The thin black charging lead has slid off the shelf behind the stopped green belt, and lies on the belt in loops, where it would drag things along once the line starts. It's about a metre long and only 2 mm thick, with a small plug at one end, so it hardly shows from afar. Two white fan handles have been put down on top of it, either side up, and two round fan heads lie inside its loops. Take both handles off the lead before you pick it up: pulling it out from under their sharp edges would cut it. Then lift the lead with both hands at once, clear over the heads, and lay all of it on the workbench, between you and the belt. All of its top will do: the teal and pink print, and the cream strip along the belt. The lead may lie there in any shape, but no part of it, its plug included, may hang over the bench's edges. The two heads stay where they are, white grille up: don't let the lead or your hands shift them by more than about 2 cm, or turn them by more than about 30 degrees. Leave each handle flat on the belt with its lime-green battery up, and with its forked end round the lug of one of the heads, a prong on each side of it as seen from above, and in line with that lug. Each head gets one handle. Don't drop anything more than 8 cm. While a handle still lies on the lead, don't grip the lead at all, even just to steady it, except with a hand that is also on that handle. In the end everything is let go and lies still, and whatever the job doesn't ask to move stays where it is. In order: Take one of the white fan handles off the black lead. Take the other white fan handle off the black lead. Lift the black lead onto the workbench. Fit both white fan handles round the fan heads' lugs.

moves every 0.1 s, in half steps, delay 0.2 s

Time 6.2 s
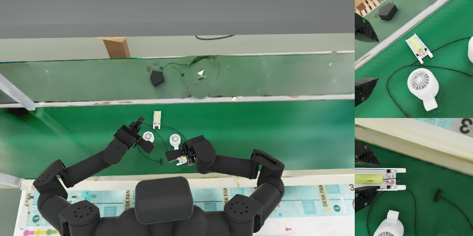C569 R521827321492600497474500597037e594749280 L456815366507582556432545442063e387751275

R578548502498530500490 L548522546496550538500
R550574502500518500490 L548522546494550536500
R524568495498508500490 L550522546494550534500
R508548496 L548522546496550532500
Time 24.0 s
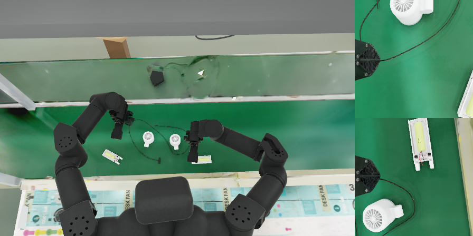C569 R522822343500599514401498512001e592735292 L439822368504599512401503516001e404728301

R507400514508500508500 L506402458500496492500
R509404512508498506500 L504406454500496492500
R508406510508496506500 L501408448500496490500
R512410507510492506500e525478483 L499414442500498490500
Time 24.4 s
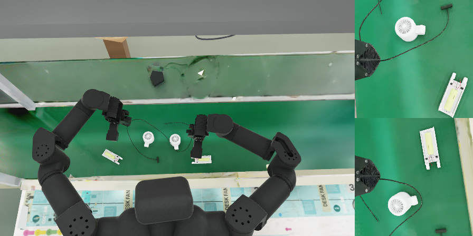C569 R523802345495598519401493512001e598728289 L440802358511599511401509512001e389724294

R516412507510492506500e525480481 L499416436500498490500
R516420503508490508500 L499420430500500490500
R518424503510488506500 L497422428502500490500e449486440
R518426497510488504500 L496428424500498490500e453488438
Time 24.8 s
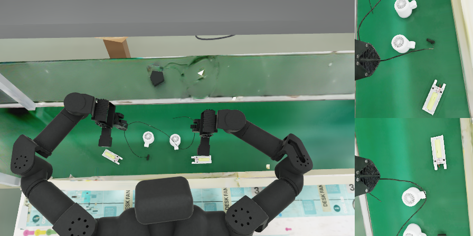C569 R526783346489596525401488504001e604722285 L440782343519598510402518510001e376718282

R515428489508486504500 L500434418495498488500
R515436471506486502500 L500444410492494490500
R512444455502484502500 L502448408488490493500
R505464428496482500500 L505466406482484495500
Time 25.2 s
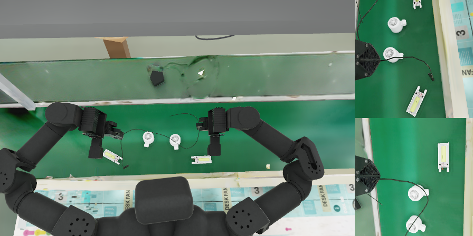C569 R529770342485595527401486495001e608717281 L440770328526596507404526507001e369715271

R502478412492482496500 L507480406478478497500
R495498398486482497500 L508500412474478501500
R491508398484484497500 L508512422474478503500
R491518394484484495500 L511518427472478503500
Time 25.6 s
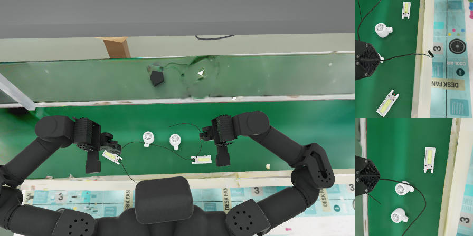C569 R529765324482596519403485482001e612713276 L442765309529596496405528488001e363712260

R489522392482484495500 L509520428472478505500
R489524390480484497500e505514486 L509522430472478507500
R489522392480486499500 L511520427472478507500
R487522393482486499500 L511520427472478509500
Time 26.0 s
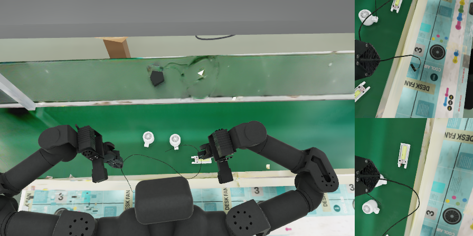C569 R526769300484599503405485472001e614713273 L444769294527594481408519465001e361711254

R489520392482484497500 L511520427472478509500
R489522388480484499500 L511520429472480509500
R489524390480484499500 L509522430475480511500
R491538394484484499500 L505536430477478513500
